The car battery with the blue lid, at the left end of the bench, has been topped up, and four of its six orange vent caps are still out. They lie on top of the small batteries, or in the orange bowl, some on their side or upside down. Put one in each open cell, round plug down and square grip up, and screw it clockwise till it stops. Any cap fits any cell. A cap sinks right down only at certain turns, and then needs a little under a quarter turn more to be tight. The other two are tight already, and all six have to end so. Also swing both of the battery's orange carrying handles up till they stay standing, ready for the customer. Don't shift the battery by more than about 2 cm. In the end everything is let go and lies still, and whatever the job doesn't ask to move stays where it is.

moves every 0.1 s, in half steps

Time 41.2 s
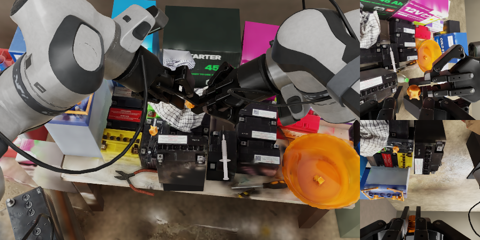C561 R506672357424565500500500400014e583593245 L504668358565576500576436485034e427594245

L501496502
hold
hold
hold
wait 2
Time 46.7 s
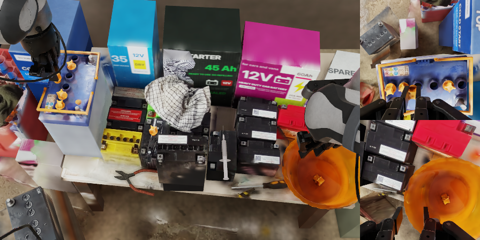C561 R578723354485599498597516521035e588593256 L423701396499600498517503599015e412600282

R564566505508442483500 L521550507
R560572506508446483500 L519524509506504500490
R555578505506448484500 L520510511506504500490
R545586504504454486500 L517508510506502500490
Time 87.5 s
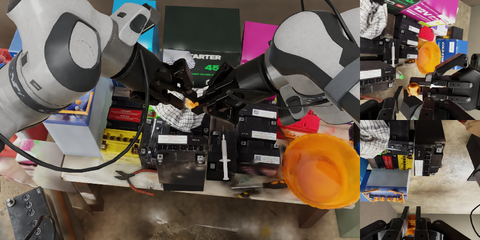C561 R507672356425567500499500400014e584593244 L504667357565576500576435503033e426594244

L503502503
hold
hold
L497498503
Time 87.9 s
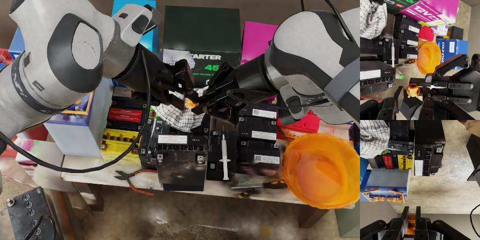C561 R507672356425567500499500400014e584593244 L504667358565576500576435503033e426593245

L499496502
hold
hold
L502496499
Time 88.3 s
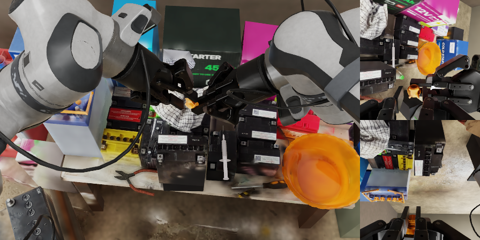C561 R507672356425567500499500400014e584593244 L504667358564576500576436504033e427594245

hold
hold
hold
hold
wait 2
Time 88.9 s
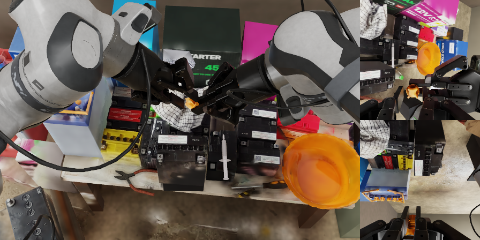C561 R507672356425567500499500400014e584593244 L504667358565576500576435504033e427594245

L498500499498500501467
L498500499498500501467
L499500498498500501470
L499500498500502500480
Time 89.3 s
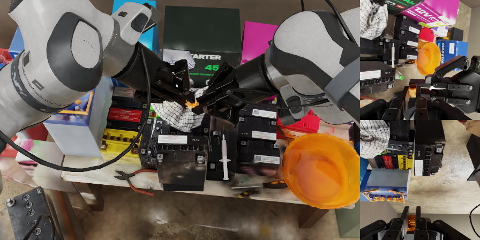C561 R507672357425567500499500400014e584593244 L504667358565576500576436504015e427594245

L499500498500502500485
L499500498500502500485
L499500498500502500485
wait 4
R500500500500500500522
R500500500500500500522
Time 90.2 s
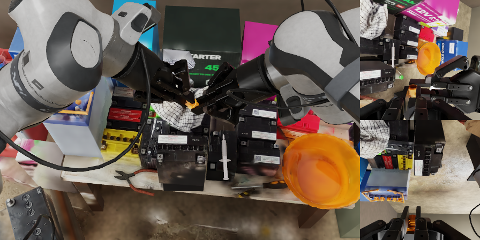C561 R507672356425566500500500400019e584593244 L504667358565576500576435504015e427594245

R500500500500500500522
R500500500500500500512
hold
hold
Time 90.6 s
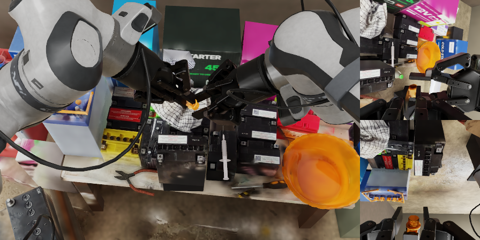C561 R507672356425566500500500400035e584593244 L504667358565576500576435504015e427594245

hold
hold
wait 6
R525478501 L473484508497494503490
R550456500 L447466517495490505490
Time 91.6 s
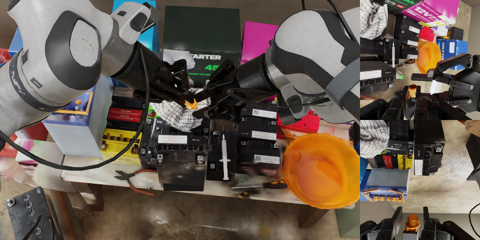C561 R507671357425566500500500400035e584593244 L503666359564577500577436504015e427593245

R571440501 L428474533489482512490
R580434498 L423488543484472515490
R567446493 L441500535483474513490
R561452489 L451512539479472514490
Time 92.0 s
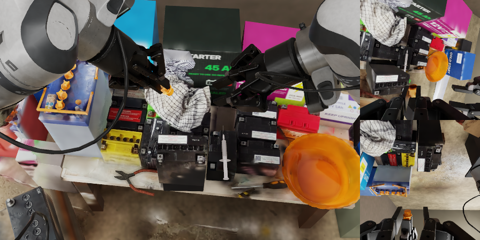C561 R517661358423564500500500400035e585593241 L491665365559581504580442515015e426593247

R561454487498500494500 L451520545477470515490
R555460490498500494500 L457518546477470515490
R541474492498502494500 L455520552477468515490
R525488493498502492500 L452520557477466515490
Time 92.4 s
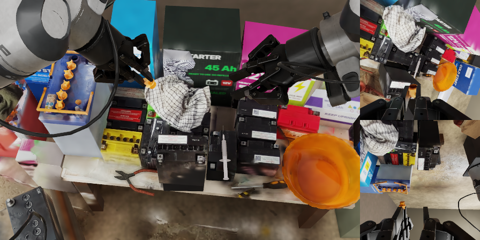C561 R524655357423564501500501400035e585593238 L481669372551586504581451532015e425593253

R512500492498502492500 L459518551479470514490
R506504492496500493500 L458520556479468514490
R506504492496500493500 L456520558479466514490
R507504494498502492500 L463518552481470514490
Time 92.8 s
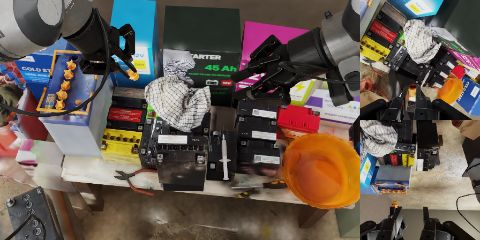C561 R525655357424565500500500400035e586594238 L472673381543590504579461548015e422594261

R505502496 L460518555481468514490
L458518558479466514490
L463516552481468514490
L462516555483466513490
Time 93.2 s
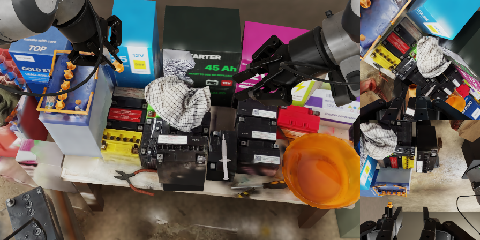C561 R526655356425566500500500400035e585594237 L463677389535594503573471562015e419595270

R498502499 L458518558485464515490
R498504501 L462514550487468512490
R498504501 L457516554489466513490
R498504501 L454518557490462515490
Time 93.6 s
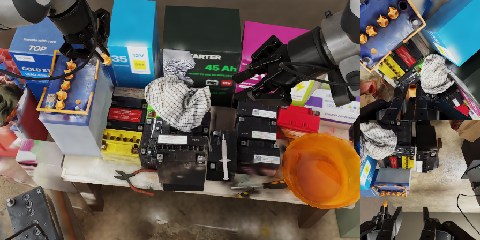C561 R525655356425567500500500400035e585594237 L455681397527596503564480574015e416598278

L459514553491464513490
L460516557492464515490
L459518560492462515490
L465516554492466515490
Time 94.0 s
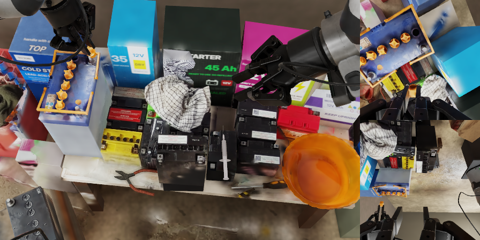C561 R525655356426567500500500400035e585594237 L445684405518598504552487585015e414601285

L464516556492464515490
L461518561490462515490
L466514557492466515490
L465522560492464515490
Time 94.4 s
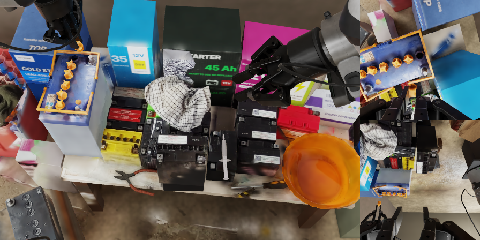C561 R525656356426567500499500400035e585594237 L436688413510599503538494592015e412605293

L465528560492464517490
L478522548495470512490
L486530537496476509490
L493534527496480507490
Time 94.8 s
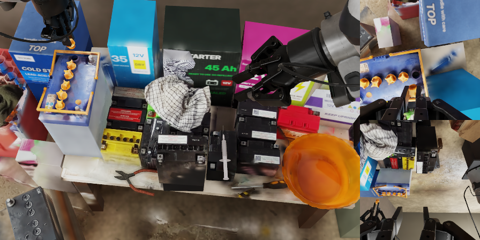C561 R525656356426567500499500400035e585594237 L429694419503600501525498597015e412611300

L495532520498482507490
L503530512498486507490
L510524507501490504490
L516520504503494503490
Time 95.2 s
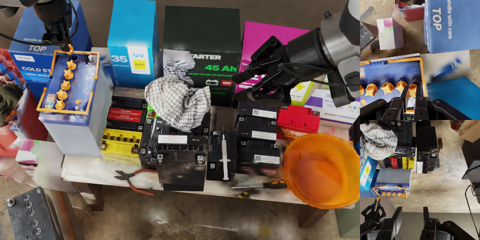C561 R525656356426567500499500400035e585594237 L427700419501600498521501598015e411613303

L516514506503494503490
L516514504505496503490
L516514504505496503490
L516516504507496502490
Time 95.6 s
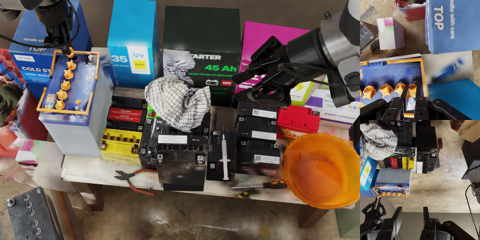C561 R525656356426567500499500400035e585594237 L427703419501600497520502598015e411614304

L515516502507496502490
L515512502505496503490
L515506502505496503490
L516500504507496502490
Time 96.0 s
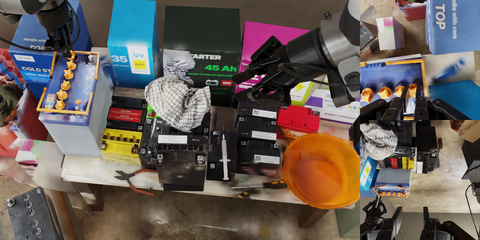C561 R525656356426567500499500400035e585594237 L427705419501600497520502598015e411614304

L516496506507496502490
L516496506507496502490
L516496504505496503490
L513496501505496503490
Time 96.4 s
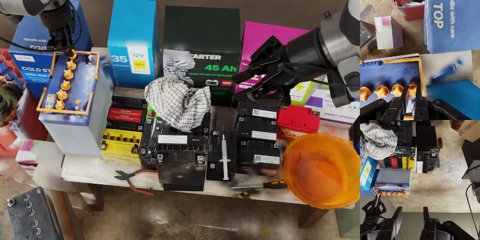C561 R525656356426567501499500400035e585594237 L428706420501600499519501598015e412614304

L508494498
L501494496
L496494495
L495496495
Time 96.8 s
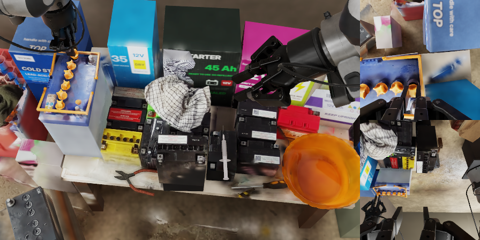C561 R525656356426567501499500400035e585594237 L429705420500600500518500598015e413613303

L497498497
hold
hold
hold
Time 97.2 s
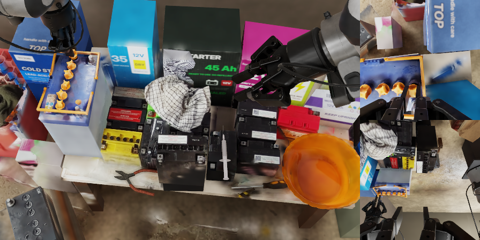C561 R525656356426567501499500400035e585594237 L428705419500600500518500598015e413613303

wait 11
L502502506
L503502510
L503506510
L503510510
L503516510
L502520508
L502516508
L502518506
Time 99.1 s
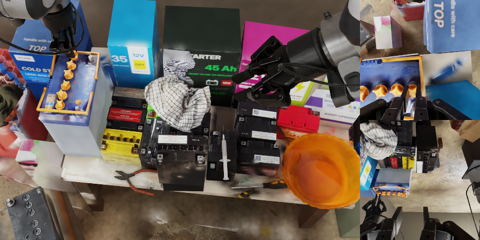C561 R525656356426567501499500400035e585594237 L428707420500600500518500598015e413613303

L502520506
L502518506
L502522506
L502522506
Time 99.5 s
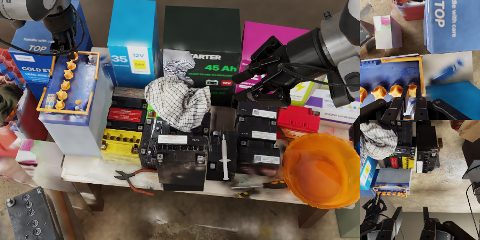C561 R525656356425567501499500400035e585594237 L428708420500600500518500598015e412614304

L504522505
L504528505
L504534505
L504534505
L504538505
L500500500
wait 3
L500506500500512500490
L500514500500524500490
L501516502500554500490
L501518502500578500490
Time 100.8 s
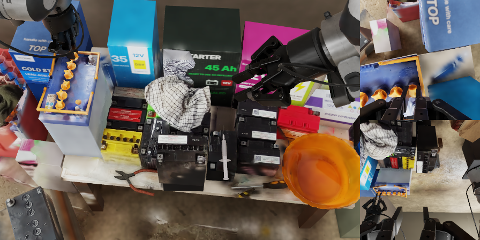C561 R525656356425567501499500400035e585594237 L428708420500600500532500595015e412614304

L501518502500594500490
L502520501500602500490
L502520501498606499490
L502522501498606499490
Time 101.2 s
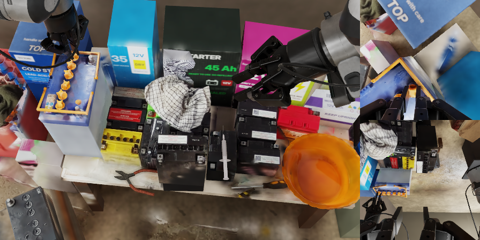C561 R525656356425567501499500400035e585594237 L429708420499600501574500568015e411614304

L502522501498606499490
L502524499498608499490
L502524499498608499490
L502524499496608499490
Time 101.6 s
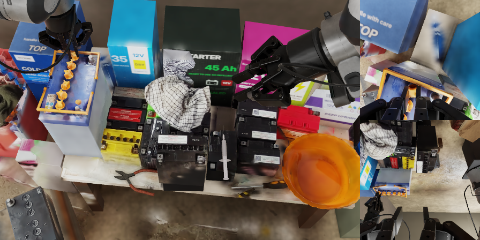C561 R525656356425567501499500400035e585594237 L429708420499600502598501521015e410614304

L502524499496608499490
L501526498496608499490
L499526498496608499490
L499526498495608497490
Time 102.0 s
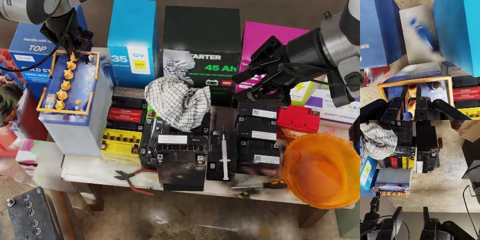C561 R525656356425567501499500400035e585594237 L430708420499600502595502469016e408614304

L500500500500500500490
L500500500500500500483
L500500500500490500483
L500500500500492500483
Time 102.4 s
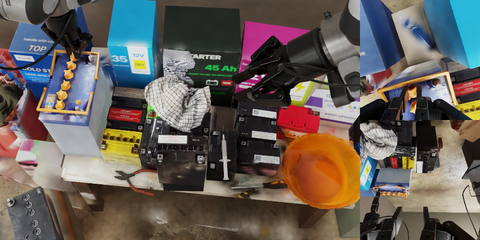C561 R525656356425567501499500400035e585594237 L430708420499600502592501462017e408614304

hold
hold
hold
L500500500500502500514
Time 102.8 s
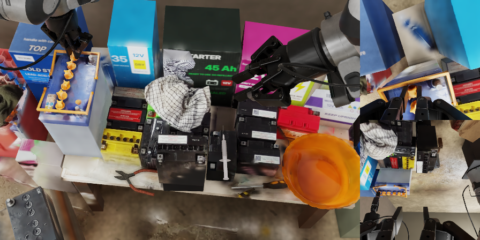C561 R525656356425567501499500400035e585594237 L430708420499600502593501463017e408614304

L500500500500506500505
L500500500500506500505
L499500498498506501500
L499468496498508501500
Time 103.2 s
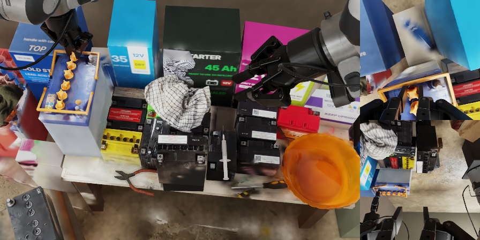C561 R525656356425567501499500400035e585594237 L430708421499600502593501463022e408614304

L499434496498512501500
L496430499498524501506
L494438493496534501506
L491462492494544500500
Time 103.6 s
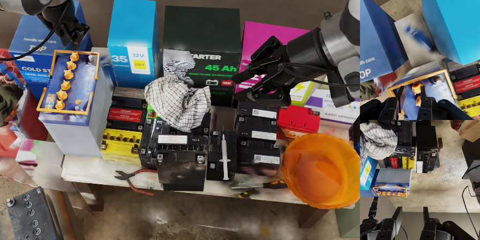C561 R525656356425567501499500400035e585594237 L429700422498600505588504453028e408613302

L491484492492550500500
L488496493489554499500
L486498494489556499500
L485500498492558500500
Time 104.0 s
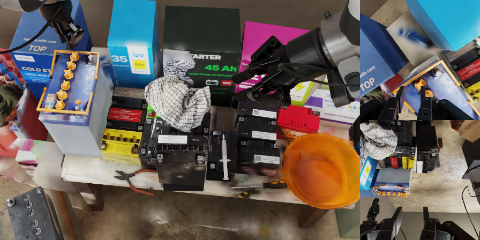C561 R525656356425567501499500400035e585594237 L428699422499600504574504432028e408613302

L486500502492558500500
L486502502492558500500
L487502504492558500500
L485502504492558500500
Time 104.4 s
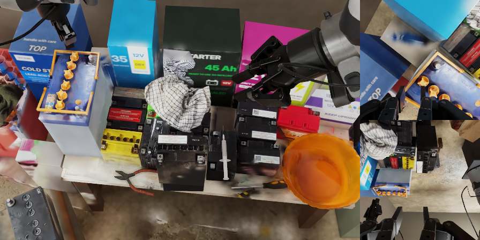C561 R525656356425567501499500400035e585594237 L427700423499600504552504415028e407613303

L485502504491558498500
L484502502491558498500
L484502502491558498500
L484502502492558500500
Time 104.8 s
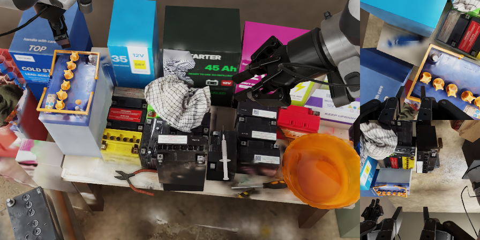C561 R525656356425567501499500400035e585594237 L425700424499600504527504404028e405614304

L484502502492558500500
L486506502492554500500
L486510502492552500500
L488526501491540498500
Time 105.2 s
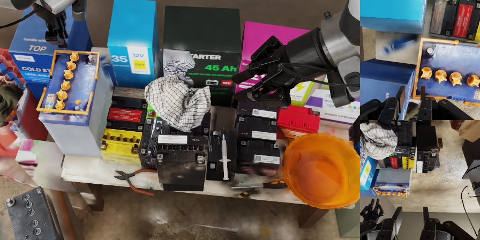C561 R525656356425567501499500400035e585594237 L424701425499600504501504400028e404616305

L489534499491528498500
L492534500493518498500
L492532500496512499500
L494528502496510499500
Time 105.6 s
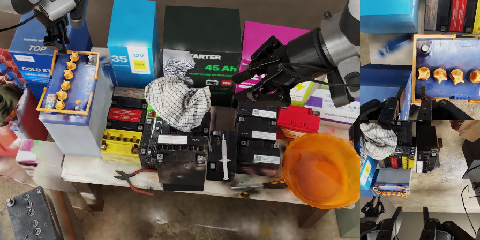C561 R525656356425567501499500400035e585594237 L423706424499600501494501400028e403617306

L495524504498508499500
L497524503498506499500
L497524503
L497524503
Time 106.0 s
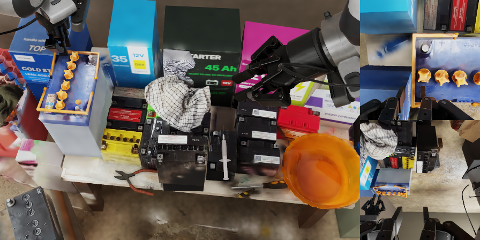C561 R525656356425567501499500400035e585594237 L423709425500600500493500400028e402619307

L496524501
L496518501
L494512502
L494508500
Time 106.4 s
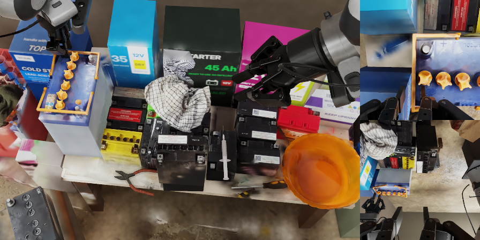C561 R525656356425567501499500400035e585594237 L424711425500600500493500400028e402619308

L494504500
L494504500
L494504500
L494504500
L496504499
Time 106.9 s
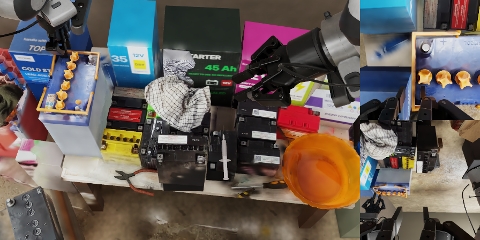C561 R525656356425567501499500400035e585594237 L423712425500600500492500400028e402620308

hold
hold
hold
hold
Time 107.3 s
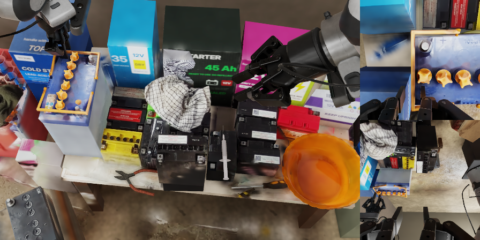C561 R525656356425567501499500400035e585594237 L423712425500600500491500400028e401620308

hold
hold
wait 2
L500500500500500500472
L500500500500500500472
